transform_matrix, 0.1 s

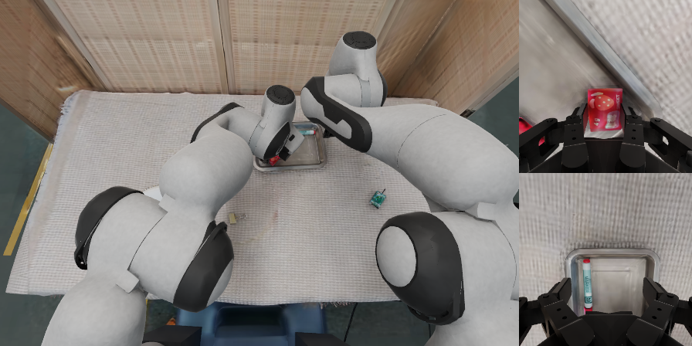R 714 -207 133, 1 0 -100, -99 -12 -1, 81. L 646 -44 24, 0 2 -100, -81 59 1, 37. Camera 219 -14 889, 38 1 -92, 5 -100 2
right matrix: 0.120 -0.993 0.007 0.714 -0.993 -0.120 -0.005 -0.207 0.006 -0.006 -1.000 0.133; gripper: 0.081
left matrix: -0.589 -0.808 -0.001 0.646 -0.808 0.588 0.021 -0.044 -0.017 0.013 -1.000 0.024; gripper: 0.037

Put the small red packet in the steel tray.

right matrix: 0.120 -0.993 0.005 0.714 -0.993 -0.120 -0.006 -0.207 0.007 -0.005 -1.000 0.133
left matrix: -0.578 -0.816 -0.002 0.649 -0.816 0.578 0.005 -0.049 -0.003 0.005 -1.000 0.022; gripper: 0.000
